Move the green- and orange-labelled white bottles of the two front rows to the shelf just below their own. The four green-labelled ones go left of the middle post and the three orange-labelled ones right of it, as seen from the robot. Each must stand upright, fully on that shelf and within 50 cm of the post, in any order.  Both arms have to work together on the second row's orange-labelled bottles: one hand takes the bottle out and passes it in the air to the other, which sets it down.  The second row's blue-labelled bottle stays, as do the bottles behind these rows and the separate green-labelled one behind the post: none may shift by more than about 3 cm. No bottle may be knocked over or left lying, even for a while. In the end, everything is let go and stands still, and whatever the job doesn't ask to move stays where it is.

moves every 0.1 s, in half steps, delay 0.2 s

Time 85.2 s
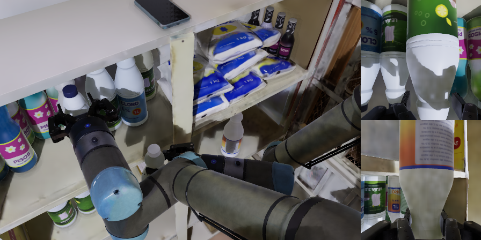C548 R478660362402507520480500402043 L436626380453518587412500453065

L497500506
L498500502500500500460
L498500502500500500460
L498500502500500500460
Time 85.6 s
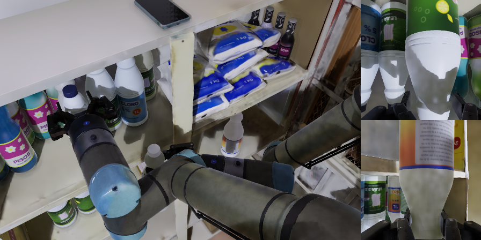C548 R478660362402507520480500402043 L436626381453518587412500453063

L498500502500500500460
L500500502500500500460
L500500500500500500460
hold
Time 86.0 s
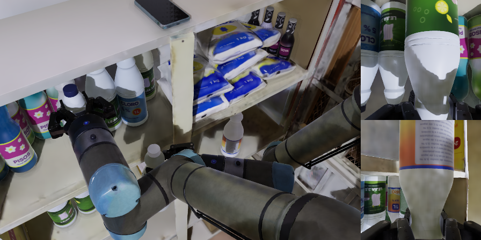C548 R478660362402507520480500402043 L436626382453518587412500453048

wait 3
L500488500
L500476500
L500472500
L500478500
L500488500
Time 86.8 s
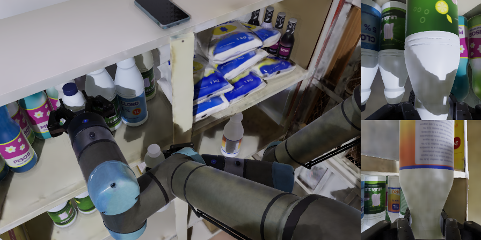C548 R478660362402507520480500402043 L436624382454519587412500453048

L502492500
L502492498
L502492498
L500494498
L500496498
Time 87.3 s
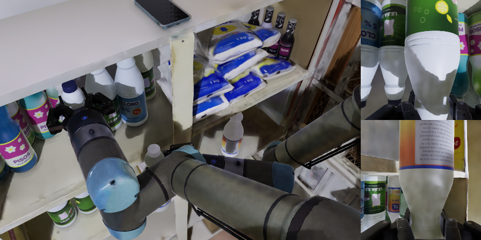C548 R478660362402507520480500402043 L436623382454518587412500453048

hold
hold
hold
hold
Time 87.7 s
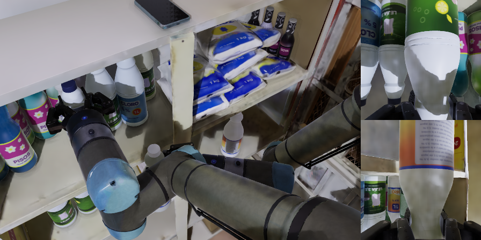C548 R478660362402507520480500402043 L436623382453518587412500453048

R507506507500504500490 L507498491
R514510512500508500490 L513498480
R521516517500510500490 L518500471
R518518516498508500490 L518502471
R518518514498508500490 L519502473
R518516516500508500490 L519502473
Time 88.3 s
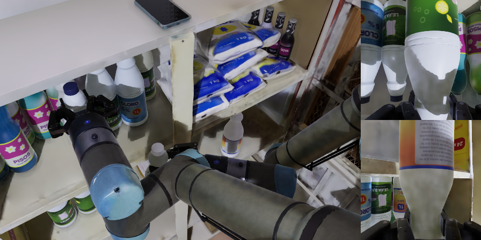C548 R481661364403507525475500403043 L438622377453518587412500453048

R520516515500508500490 L517502474
R518518516500508498490 L517502474
R518518516500508498490 L517502474
R518518516500508498490 L518502471
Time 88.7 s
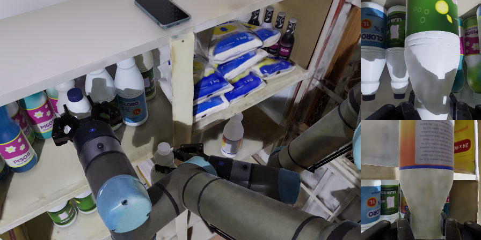C548 R485664367405507530470500404043 L441622373453517587412500453048

R520516515500508500490 L518502471
R519516518500508500490 L518502471
R519516518500508500490 L519502473
R518518516500508500490 L517502474
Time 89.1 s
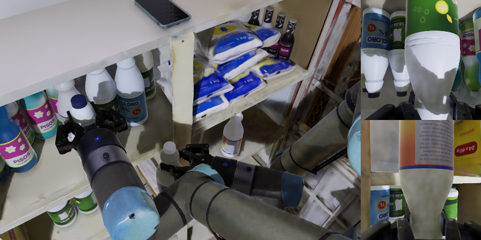C548 R488666369406507534465500406043 L445622368453517587412500453048

R520518515500508500490 L519502473
R520518515500508500490 L517504474
R518516516500508498490 L519506473
R518516516500508498490 L516506472
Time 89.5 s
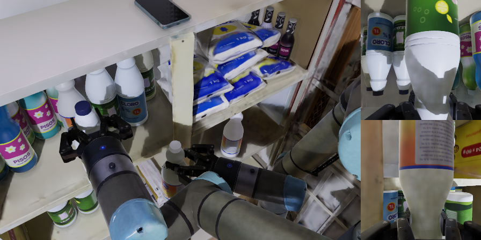C548 R491669372408507538462500408043 L447621363453517587412500453048

R518516516500508500490 L514512472
R520518515500508500490 L513516474
R518518516498508500490 L509524479
R519516518498510498490 L509524481
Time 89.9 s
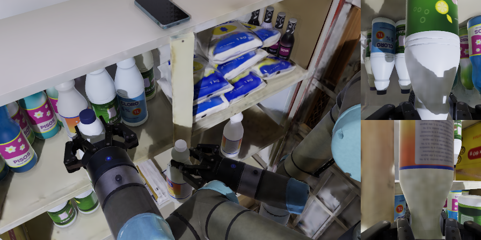C548 R495671375410507543457500410043 L451623358453518587412500453048

R519516518500510500490 L504530485500498500490
R520518515500508500490 L501534490
R520518511500506500490 L497534492
R518518516500508498490 L497534494
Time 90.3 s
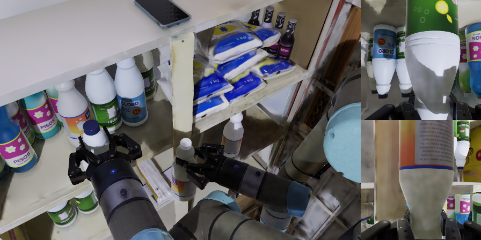C548 R498674378413507548451500413043 L452627355453517586412500452048

R518516516500510500490 L495536497
R519518518500510500490 L494538497
R520518513500508500490 L494536497
R518518516500508498490 L495536497498498500490
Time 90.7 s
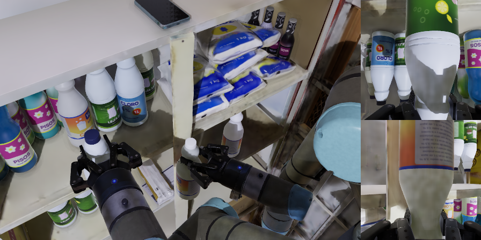C548 R502676381416507553447500415043 L451633354453517586412500452048

R518518516500508498490 L496536499
R519516518500510500490 L494538499
R518516516500510500490 L494536499
R518516516500510500490 L494536497
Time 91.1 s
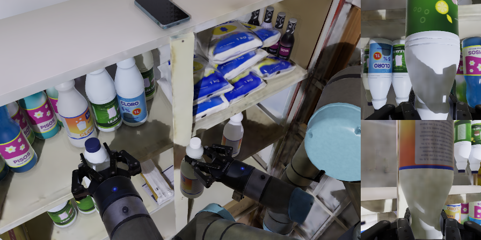C548 R505679384418507557443500418043 L450639353452517586413500451048

R518518514500508500490 L495534497
R518518514498508500490 L495536497
R518518516498510498490 L496536499500498500490
R519518518500510498490 L494538499
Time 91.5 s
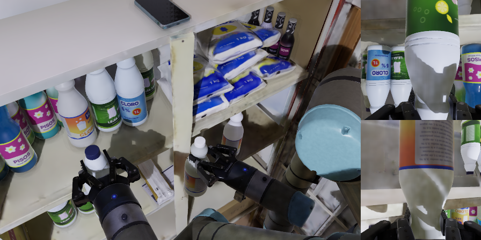C548 R508682387422507562438500422043 L449645353452517586413500451048

R518520516500510498490 L494536499
R518518516500508500490 L494536497
R518516516500510500490 L495536497
R518518516500510500490 L495536497
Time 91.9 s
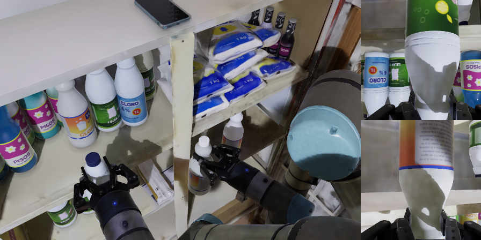C548 R512684390426507567433500426043 L448651352451517585413500450048

R516518516500510500490 L496536499
R516518514500510500490 L494536499500498498490
R516518516500510500490 L494538499
R518518516500510500490 L494538497
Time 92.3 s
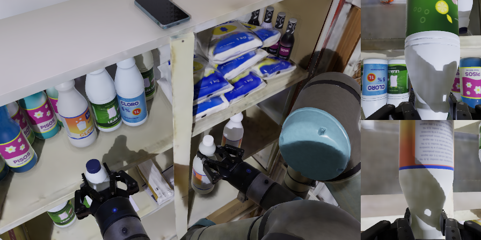C548 R515687393430507571429500430043 L447656352451517585413500450048

R516518516500510500490 L495536497
R517518518500510500490 L495536497
R517518518500510498490 L496536499
R516518516498510498490 L496536499
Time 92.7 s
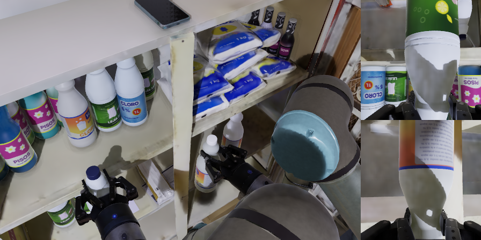C548 R518690396435507576424500435043 L446662351450517585414500449048

R517518518500510500490 L495536497498498500490
R515518518500510500490 L495536497
R514518516500510500490 L494538497
R515518518500512498490 L496536499
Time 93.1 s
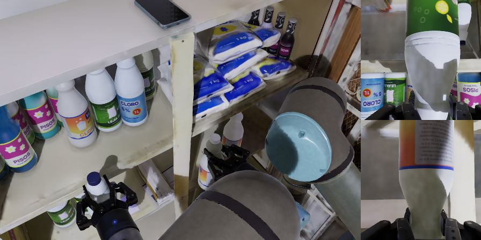C548 R521692399440507579420500439043 L445668351449517584414500449048

R515520518498510500490 L494536499
R514518516500510500490 L494534499
R515518518500508500490 L494534499
R513518520500510498490 L494534499500498500490
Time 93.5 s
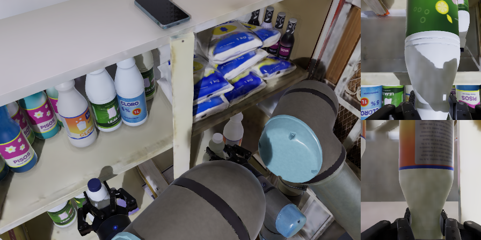C548 R524695402445507583417499445043 L444674350449518584414500448048

R511518521500508498490 L494536501
R511518521500508500490 L492536501
R511518521500508500490 L492536501
R511518521500508500490 L492534501
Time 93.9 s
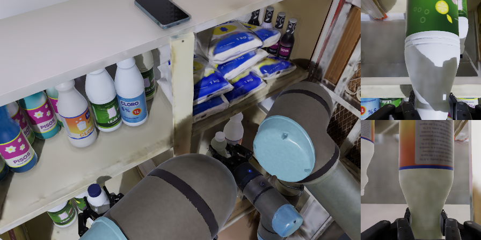C548 R526697405449507586414500449043 L443679350448517584415500448048

R509516523500508500490 L492534503
R509518523 L491532505
R507516523500506500490 L489534508
R507518523498506498490 L489534508500498500490
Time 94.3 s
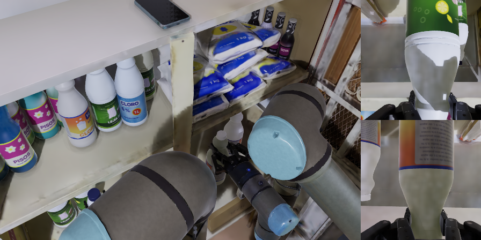C548 R528700409453507588412500453043 L442685351448517584415500448048

R507516523498506498490 L491534507
R507518523498504498490 L489532510
R505516524500504500490 L487530512
R503516526 L488530514
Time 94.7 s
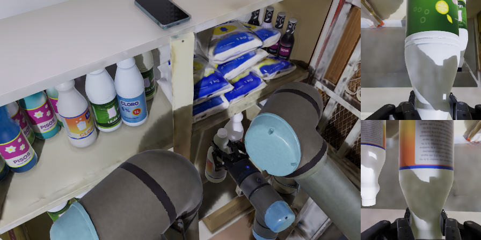C548 R529703414457508590410500456043 L440691352448517583415499447048

R503514526500504500490 L488530514
R503516524 L488530514
R503516524500504500490 L486528514
R503516526 L486526518
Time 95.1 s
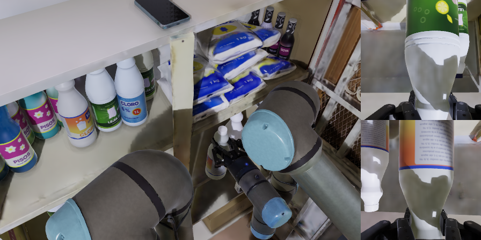C548 R530705418458507591409499458043 L438695354448517583415499447048

R502514526500504500490 L485526520
R501514524 L485526520
R501516524 L484526518500498498490
R502516526 L485524520
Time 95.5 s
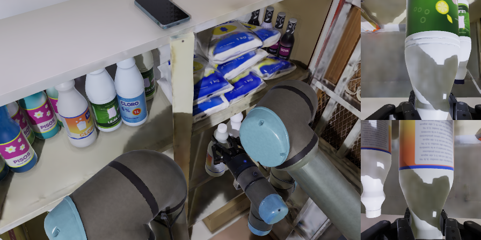C548 R530707423460507592408499460043 L435700358448517584415499447048

R502514526500502498490 L485522522
R500514526 L483520524
R499514524 L483520524
R499514524 L485520524
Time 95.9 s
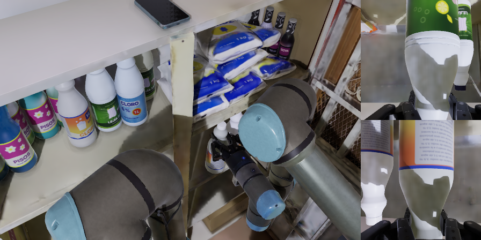C548 R530709427461507592408499461043 L432703361447517583416500446048

R500510516 L490516515
R500510516 L492512515
R498510514 L490512514
R498512518 L488512518
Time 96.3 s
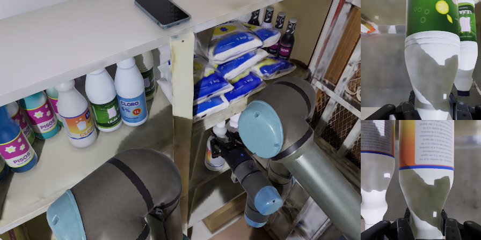C548 R530710431461507592408500461043 L430705365447517583416500446048

R498512516 L490512515
R500510516 L492510515
R498508512 L492512515
R499508510 L494510513
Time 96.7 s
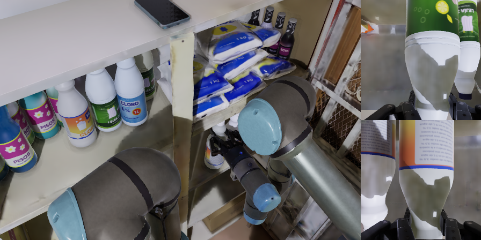C548 R530712434461507592408500461043 L428707368447517583416500446048

R499508508 L493510511
R499510508 L493508509
R499508508 L493510509
R499508508 L495508509
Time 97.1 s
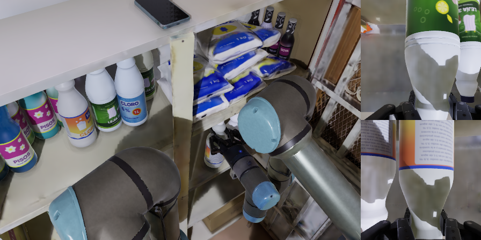C548 R530712436461507592408500461043 L426708370447517583416500446048

R499508508 L497510508
R499508506 L497508506
R501508506 L497508506
R501506504 L497508505
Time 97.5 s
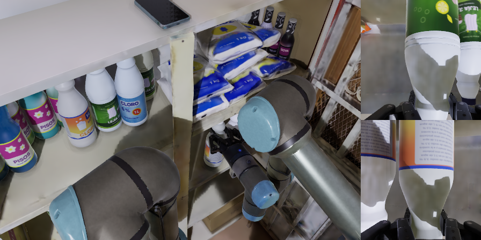C548 R530713437461507592408500461043 L426708371447517583416500446048

R498508502 L499508504
R498508502 L498510502
R500508502 L499510504
R500508502 L499510504
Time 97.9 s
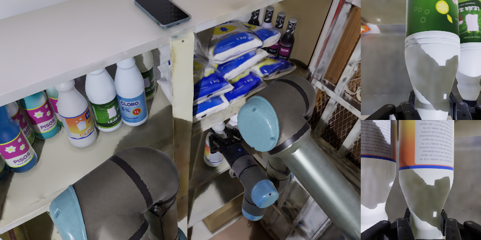C548 R530714438461507592408500461043 L425709372447517583416500446048

R500508502 L498508502
R500508500 L498508502
R500506500 L498508500
R500508500 L500510500
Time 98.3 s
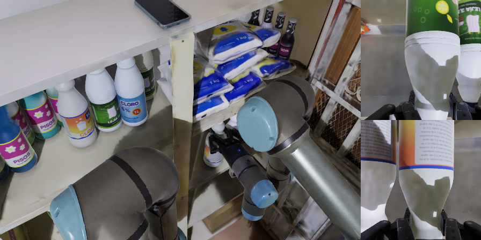C548 R530715438461507592408500461043 L425710372447517583416500446048

R500508500 L500510500
R500508500 L500510502
R500506500 L500510502
R500506500 L502508500
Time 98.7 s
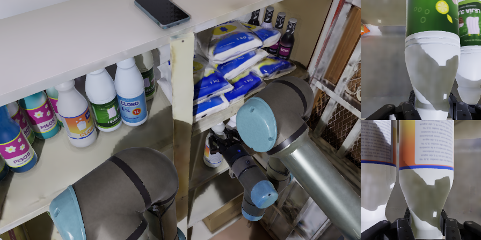C548 R530715438461507592408500461043 L425711372447517583416500446048

R500504500 L500506500
hold
hold
L502504500
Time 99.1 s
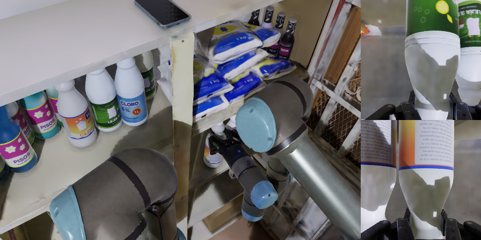C548 R530716438461507592408500461043 L425711372447517583416500446048

hold
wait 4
R500500500500502500523 L500500500500500500518
R500500500500502500523 L500500500500500500518
R500500500500500500523 L500498500500500500518
